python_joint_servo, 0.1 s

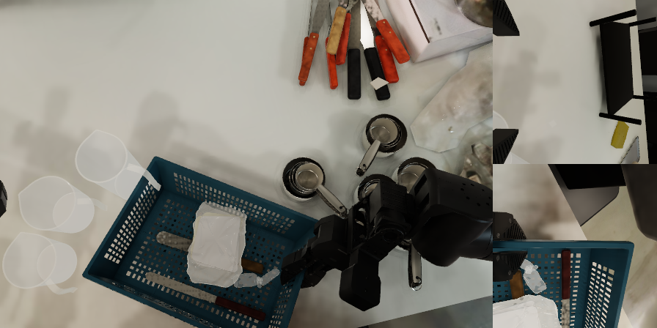R joints -15 -61 40 -145 4 11 75, 185 -36 71, -25 54 -80, 63 72 29, 11. L joints 3 51 40 -121 31 73 -47, 478 446 192, 73 -31 -60, -37 -93 3, 108. Camera 206 44 866, 26 -7 -96, -24 -97 0
right.servo_j([-0.267, -1.073, 0.699, -2.535, 0.061, 0.192, 1.314])
right.gripper.move(0.011)
left.servo_j([0.057, 0.894, 0.696, -2.104, 0.542, 1.271, -0.813])
left.gripper.move(0.108)

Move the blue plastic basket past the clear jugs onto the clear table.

right.servo_j([-0.256, -1.078, 0.661, -2.473, -0.032, 0.121, 1.307])
right.gripper.move(0.000)
